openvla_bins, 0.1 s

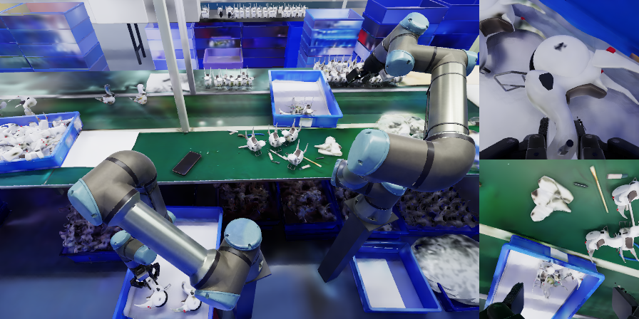R 493 -326 1038, -18 31 93, -93 25 -26, 87. L -402 577 1113, 23 84 48, -79 46 -41, 27. Camera 927, 0 -71 -71

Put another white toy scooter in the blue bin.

128 128 128 128 128 128 255 128 128 128 128 128 128 0
